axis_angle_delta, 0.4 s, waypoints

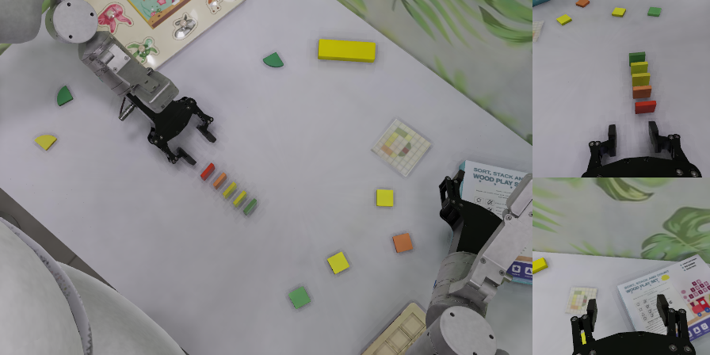R 462 -205 193, 80 16 -57, 17 -98 -3, 71. L 310 162 22, 0 -82 -57, -100 1 0, 39. Camera 166 -95 1004, 17 14 -98, 63 -77 0

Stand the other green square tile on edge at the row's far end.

left position: 0.5 -0.6 0.0; rotation: 1.00 0.01 -0.08 4.3; gripper: 4.0
